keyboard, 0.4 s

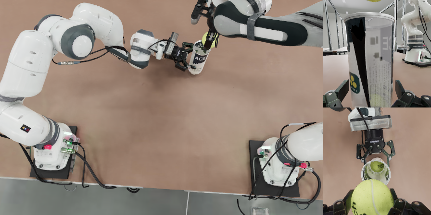R 216 796 557, -1 100 -1, 37 1 93, 67. L 201 974 568, 95 1 -31, -31 0 -95, 85. Camera 1071, 1 95 31, 100 -1 0

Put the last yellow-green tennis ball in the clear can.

R> a7 f34 w3 x40
